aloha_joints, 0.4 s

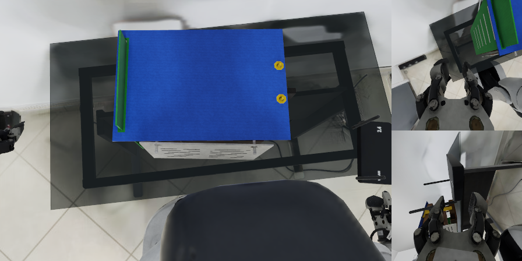R joints 56 72 -48 -56 45 -38 55, 112 -578 24, 96 -15 -21, -21 4 -98, 59. L joints -78 24 39 -123 2 -4 -86, 369 398 431, 59 -22 -78, -36 -93 -1, 29. Camera 185 28 1056, 20 -2 -98, -11 -99 0
[-1.368, 0.417, 0.689, -2.143, 0.026, -0.062, -1.501, 0.24, 0.983, 1.251, -0.846, -0.980, 0.782, -0.662, 0.969, 0.49]

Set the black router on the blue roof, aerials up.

[-1.368, 0.417, 0.689, -2.143, 0.026, -0.062, -1.501, 0.25, 1.051, 1.231, -0.883, -0.978, 0.723, -0.635, 0.884, 0.50]
